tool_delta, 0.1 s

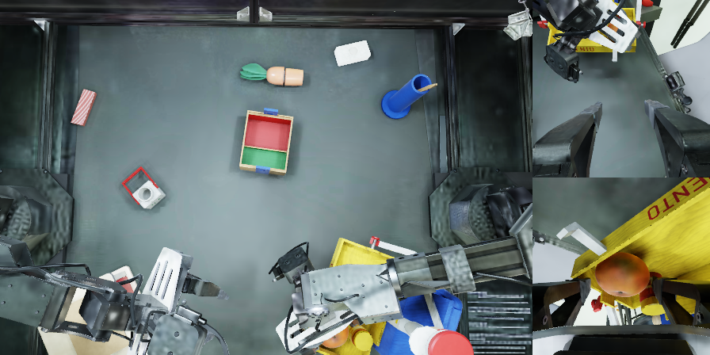R 138 698 -190, 26 86 -44, 87 -1 50, 63. L -52 577 -129, 71 67 -23, -30 -2 -95, 43. Camera 835, 4 99 11, 100 -4 0

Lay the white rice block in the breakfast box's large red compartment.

R496499479501500500501 L500500500500500500501
